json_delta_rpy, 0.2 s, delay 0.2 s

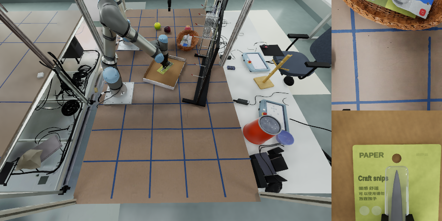R 414 -59 20, -1 1 -100, -79 61 1, 17. L 469 371 354, 0 0 -100, 0 -100 0, 87. Camera 433 -1113 997, -1 48 -87, 100 -1 -1

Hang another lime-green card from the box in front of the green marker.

{"right": {"position": {"x": 0.1, "y": 0.3, "z": 22.3}, "grip": 0.00}}
